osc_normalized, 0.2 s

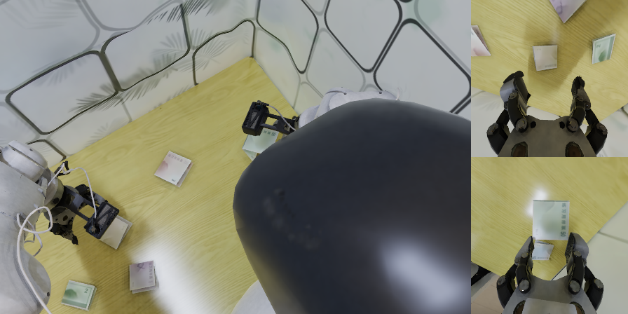R 382 -203 99, 35 25 -90, 58 -81 0, 65. L 457 254 108, -25 -13 -96, -46 89 0, 86. Camera 114 87 1049, 29 -19 -94, -55 -84 0

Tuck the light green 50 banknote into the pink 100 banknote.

[-0.072, 0.150, 0.049, 0.006, -0.009, -0.028, -0.01, 0.000, -0.022, -0.016, -0.005, 0.012, -0.146, -0.42]
